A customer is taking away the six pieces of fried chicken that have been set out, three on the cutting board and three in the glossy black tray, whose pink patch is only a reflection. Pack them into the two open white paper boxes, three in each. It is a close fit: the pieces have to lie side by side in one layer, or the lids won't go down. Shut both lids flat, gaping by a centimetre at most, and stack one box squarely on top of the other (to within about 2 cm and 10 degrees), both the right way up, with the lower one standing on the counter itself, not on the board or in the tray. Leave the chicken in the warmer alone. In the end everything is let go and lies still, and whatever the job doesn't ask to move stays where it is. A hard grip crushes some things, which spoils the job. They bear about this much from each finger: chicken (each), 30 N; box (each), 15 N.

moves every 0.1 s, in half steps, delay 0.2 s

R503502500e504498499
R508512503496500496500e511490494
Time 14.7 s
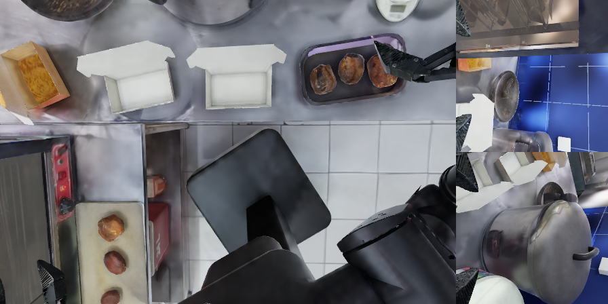C597 R555620292432557546555499583095e597632205 L394622188472525593595499530095e474585070

R518526504493500490500e524478490
R525536506490500487500e536466485
R534548506487500484500e544456482
R542556506485500479500e551442481
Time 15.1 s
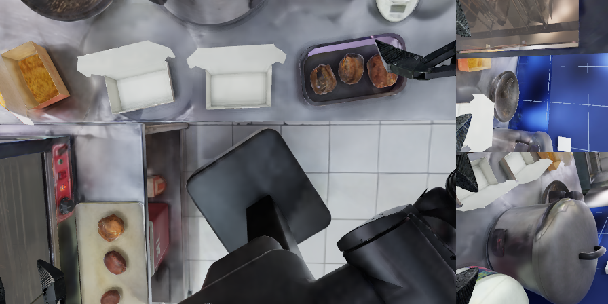C597 R557624293434561544555499584095e602628203 L394622188472525593595499530095e474585070

R547562505482500479500e557430484
R549568505480500477500e558418488
R552572502479500476500e557410492
R554576498478500477500e552402499
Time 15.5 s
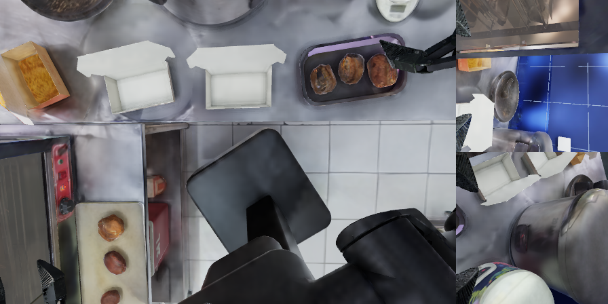C597 R564634294442572538555500583095e610618200 L394622188472525593595499530095e474585070

R555578496478500477500e547396508
R555580494478502477500e539394520
R552582491476504478500e531396532
R551586489478506480500e521400541
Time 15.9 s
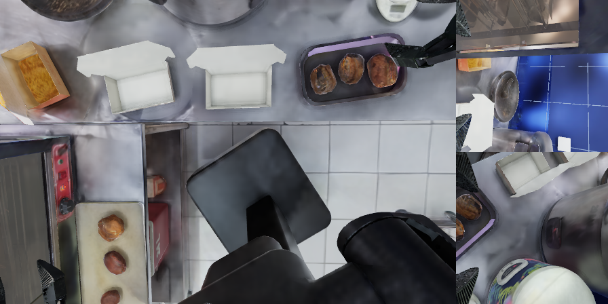C597 R574648295454584528556503583095e620599201 L394622188472525593595499530095e474585070

R550586488478508480500e512406550
R551588481478512480500e503416558
R550588479480514480500e496430562
R553588474480514480500e491442565
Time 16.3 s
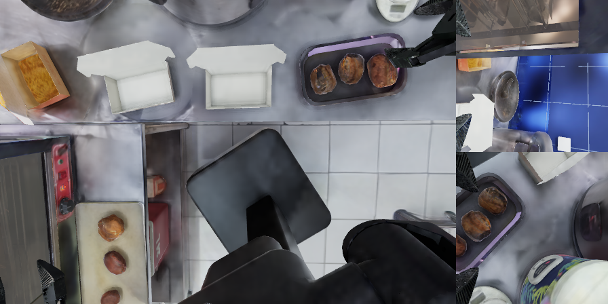C597 R583665295466592518562507578095e623581209 L394622188472525593595499530095e474585070

R551586470480514480500e486456566
R551584467483516480500e482468565
R550580465485516481500e481478561
R551574461486516480500e481488555
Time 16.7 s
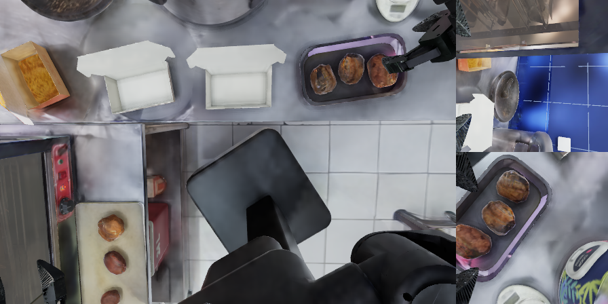C597 R594683291482598510573507568095e621570223 L394622188472525593595499530095e474585070

R550566462488516481500e482496548
R543554464487512484500e485502539
R537544469492510486500e488504531
R524532476494508489500e491504523
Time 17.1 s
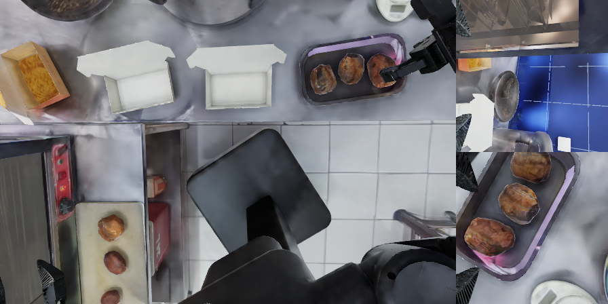C597 R602695285494600504580503560095e619567231 L394622188472525593595499530095e474585070

R516518482494504494500e494504514
R506508494e497502506
hold
hold
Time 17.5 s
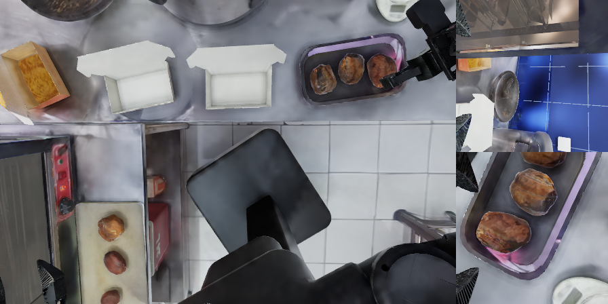C597 R607700281500600501583500556095e617568235 L394622188472525593595499530095e474585070

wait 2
L502514490497498500500
L502526479494498497500
L503558452490494493500e507448499
L507582432485490493500e508434500
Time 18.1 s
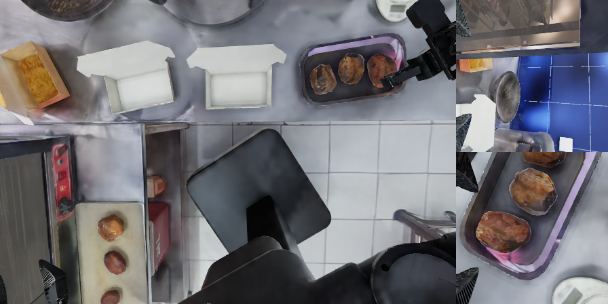C597 R607701281500600500583500556095e617568236 L394623187471526592595499530095e475583070

L512606418479490487500
L511606414479488487500
L508604414480488488500e494464500
L511602417482488490500e477462494
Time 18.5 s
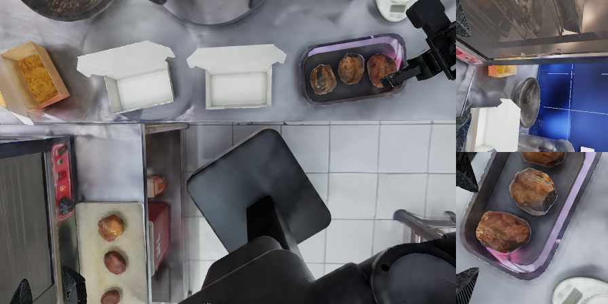C597 R607701281500600500583500556095e617568236 L395639173468538587593498536095e477575070

L517606414480490488500
L515604415480490488500
L511602417479490490500e469494491
L510600418480490491500e455494488
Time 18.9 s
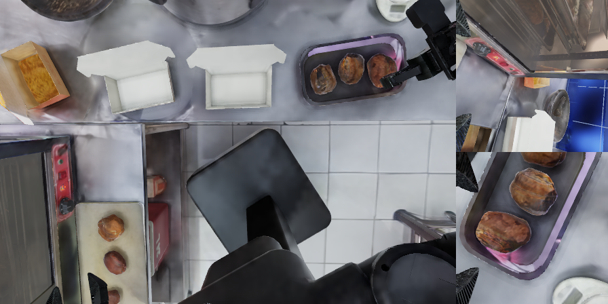C597 R607701281500600500583500556095e617568236 L397660156464551578590497543095e476571070

L517604417480492488500
L514604414480490488500
L511600420482490490500
L510598421483490491500e468528493
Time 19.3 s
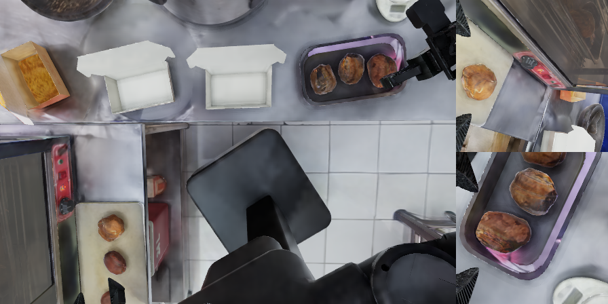C597 R607701281500600500583500556095e617568236 L400683137463566566586498551095e470572069

L508586434485490493500e463522494
L511574445486494491500
L508548465492496494500
L502530476494496497500
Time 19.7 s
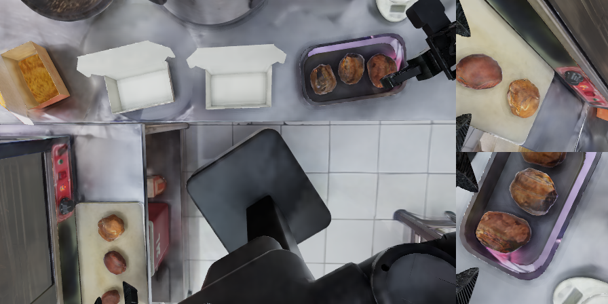C597 R607701281500600500583500556095e617568236 L401699124463574556583500556095e466577068

L502514490
L500504497
L499502501
hold
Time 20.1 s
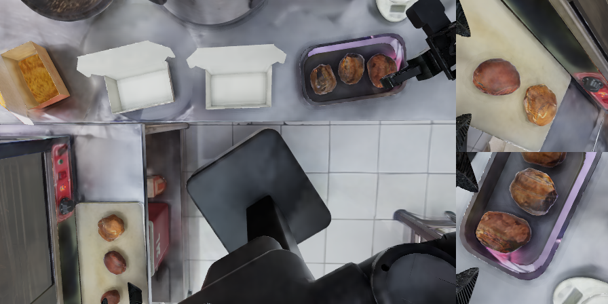C597 R607701281500600500583500556095e617568236 L402704119463577552582500558095e465580068

R499506501503506497481 L497504508500500500490
R497512503503514494481 L494508514500498500490
R490526507506526492484 L487516530501496501491
R487538513507536487492 L482522542501496501495
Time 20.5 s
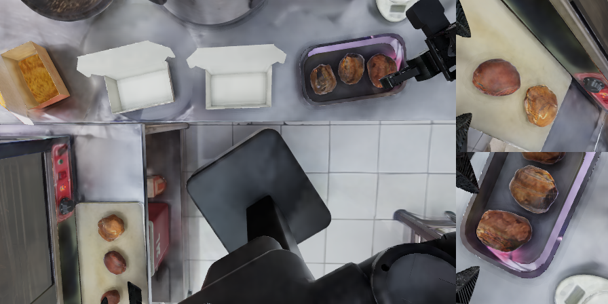C597 R607702281502600501585498553088e616569236 L401705120463577552581500558091e465581068

R489540508504528490500 L484522541
R491534508503516494500 L485520534
R497530506503506497500 L487522521
R500530503 L487522518
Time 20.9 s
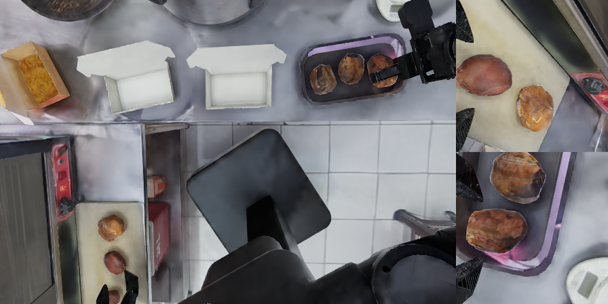C597 R606709282510599504593490534075e615573241 L398709126461577551580501560084e463586068

R503530500 L488522517
R503528500 L488522517
R503528500 L488522517
R503528500 L488520517
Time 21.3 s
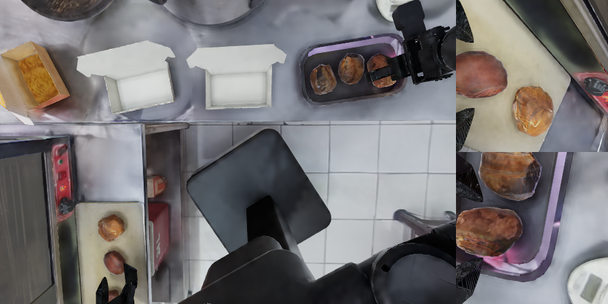C597 R606714283510599504594489532075e613576244 L396713130461577551580500560084e460591069

R501522501 L491516511
R500514500 L494512508
R500506500 L499506504
hold
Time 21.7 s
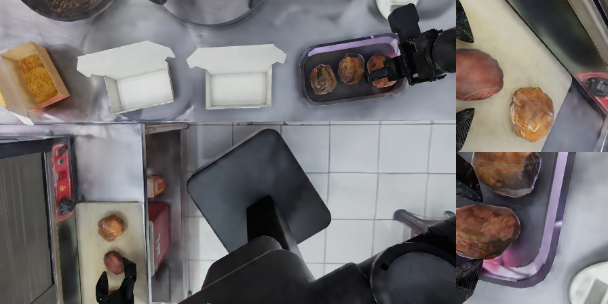C597 R606719283511599504594489533075e611579246 L394717132461576552580500560084e459595069

hold
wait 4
R499502501500500500494 L499500501500498500494
R499502501500500500494 L499502501500498500494
R500502500500500500487 L500500503500500500487
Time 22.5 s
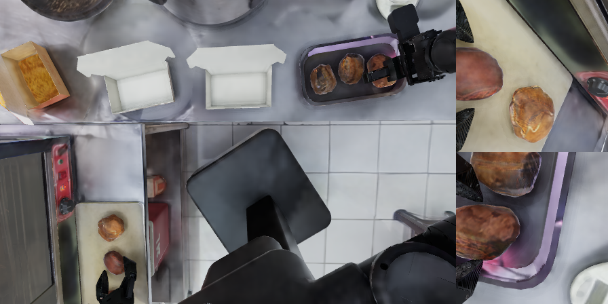C597 R606720283511599504594489533075e611579247 L394718132461577551580500560084e458596069

R501502499500500500487 L500500500500500500487
R500502500500500500487 L500500500500500500487
R500502500500500500487 L500500500500500500487
R500502500500500500487 L500500500500500500487
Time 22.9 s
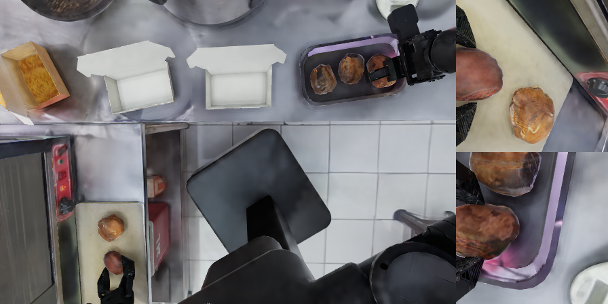C597 R606720283511599504594489533062e611580247 L394718133461577551580500560071e458596070

R500502500500500500487 L500500500500500500487
R500478500500500500487 L500500500500500500487
R500454500500500500494 L499502501500500500487
R500424508503500500494 L499502501500500500487
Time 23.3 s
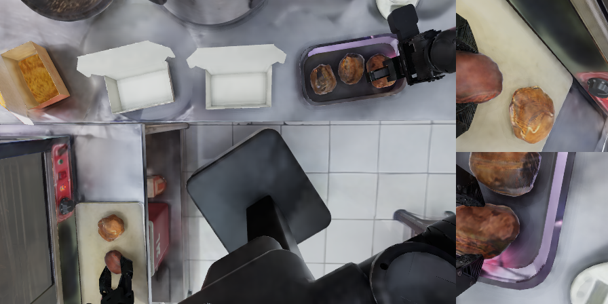C597 R606720282510599504594489533056e611579246 L394718133461576551580500560056e458596070

R498406513504500501494 L499502501500500500487
R486416511504492501504 L500500500500500500487
R476434510506482500500 L500498500500500500494
R455460502504468501500 L500462500500500500494
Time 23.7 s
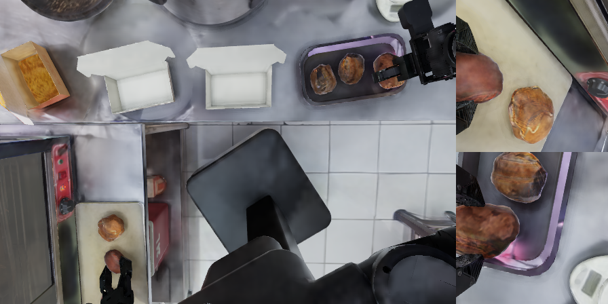C597 R606706281510599503593489534056e615573240 L394718133461576551580500560052e458596069

R448478498504458501500 L500428497500500500494
R435490491504452501500 L500412497500500500504
R435494488503450500500 L503414497
R432496485501450501500 L508432526499504504500
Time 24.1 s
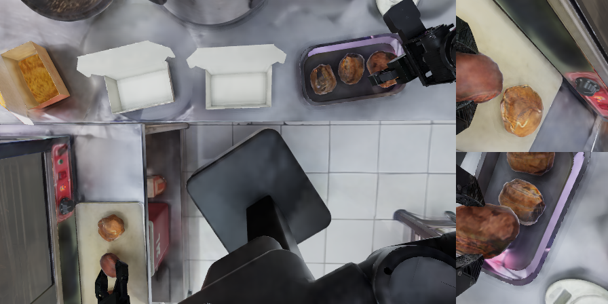C597 R597699281509599508582488556056e617569236 L394709133461576552580500560052e459589068

R429496488501450501500 L515450550498506507500
R429496485501450501500 L527472585500508508500
R429498485503450503500 L531486606500510511500
R431498484501448501500 L537490624503512509500
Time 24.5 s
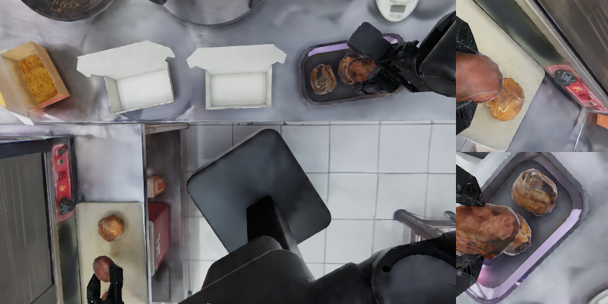C597 R584698279505599512556487582056e616569237 L396697140460576551581504559052e459581067

R431498484503448500500 L535490625504512510500
R428498486504450501500 L535490625504512510500
R431498481501450501500 L535490625504512510500
R432498482501450501500 L532486628503514511500
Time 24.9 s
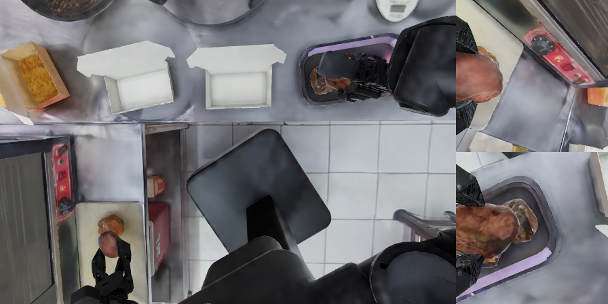C597 R571698276499599516522485596056e615570240 L402696161458573553585511552052e455590068

R431498484501450501500 L535486628504512510500
R431498484501448501500 L534484629506512511500e472606549
R431498484501448501500 L534486629504512510500
R430500482501450501500 L532484631504512510500
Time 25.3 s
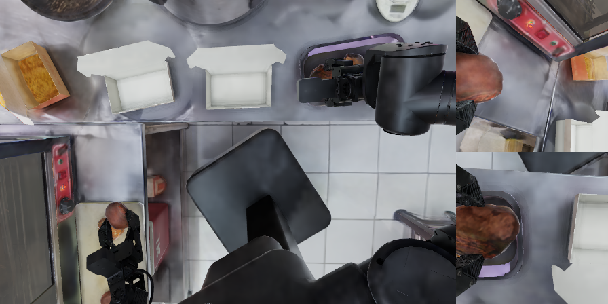C597 R557697274493599516486483598056e613573244 L409696184457571556587518545052e447607074

R425502483503450500500 L529482631506512511500
R421502485501450501500 L529486628506512511500
R418502485500450503500 L528488626504512510500
R421504493503450500500 L522490626501512507500
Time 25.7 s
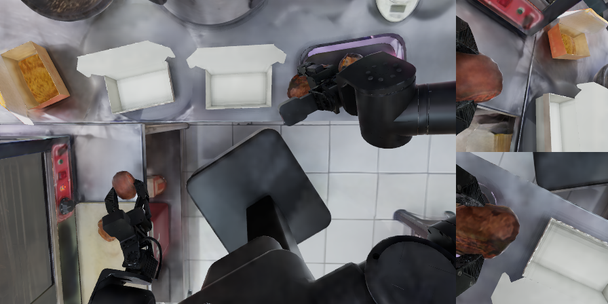C597 R543697271488598514451482585056e610578248 L416695207456567559589525538052e443628089

R417506497503450500500 L515492625501510507500
R409506499503450503500 L505494623501508504500
R405506506503450503500 L504498622499508501500
R402506509504450501500 L491502623497508500500
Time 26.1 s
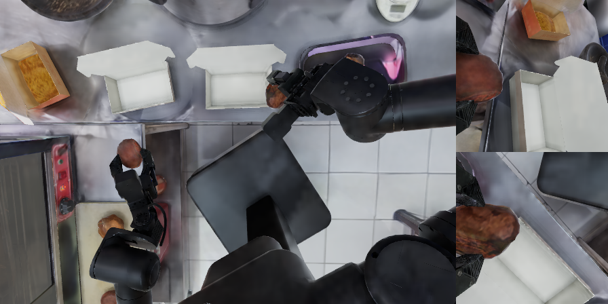C597 R527698269484598509423482561056e604586253 L420695230458566562591530530052e441644111

R397504514506452503500 L483506623497508497500
R397504511504452504500 L472510617494506494500
R398506513504450504500 L467512613494506491500
R412504513504458501500 L469508597496504493500
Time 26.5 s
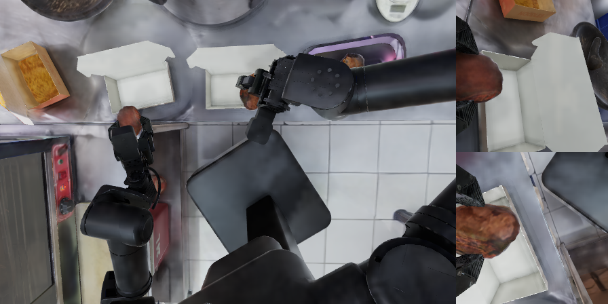C597 R508700269481598504406481529056e595594260 L419698253463570561593529524052e437650136

R423500513504466501500 L472506577496502496500
R446498511504476501500 L485504554e470482555
R466498511504486501500 L490500535499502499500e470484532
R484498507501494501500 L490498515
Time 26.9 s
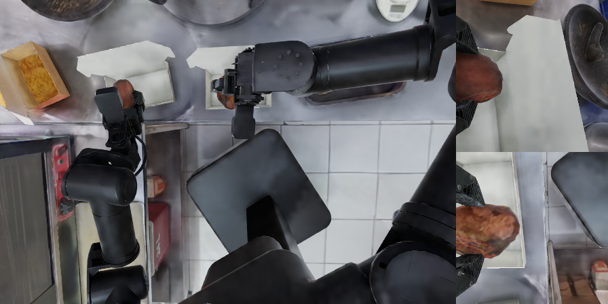C597 R492702270480598499402480501056e583599266 L415702270469574560595524520052e433648154

R493498504 L496496507
R496498504
R496498504
R496496504
